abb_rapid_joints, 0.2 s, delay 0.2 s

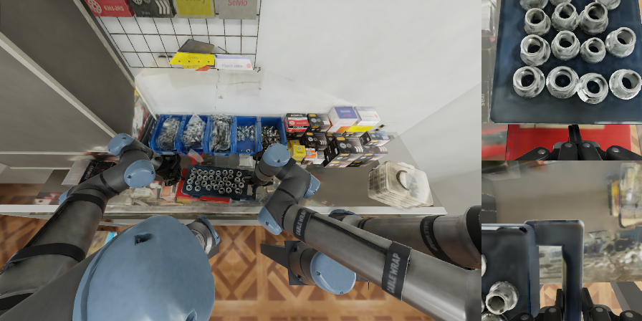R joints -39 -83 -139 -42 94 55, 320 -61 82, 0 13 -99, -8 -99 -13, 20. L joints -52 -80 -135 -68 76 134, 347 295 93, -3 -33 -94, -100 8 0, 0. Camera 85 18 784, 47 -1 -88, 0 -100 1
T_ROB_R: MoveAbsJ [-39.0,-83.0,-138.7,-42.3,94.4,55.1], vmax, fine, tool0;
T_ROB_R: g_MoveTo 20.3;
T_ROB_L: MoveAbsJ [-51.8,-80.4,-135.1,-68.0,75.8,134.2], vmax, fine, tool0;
T_ROB_L: g_MoveTo 0.2;

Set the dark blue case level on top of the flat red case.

T_ROB_R: MoveAbsJ [-35.2,-86.3,-135.6,-41.4,94.3,59.4], vmax, fine, tool0;
T_ROB_R: g_MoveTo 0.0;
T_ROB_L: MoveAbsJ [-47.5,-82.6,-133.0,-69.3,76.6,138.9], vmax, fine, tool0;
T_ROB_L: g_MoveTo 0.3;
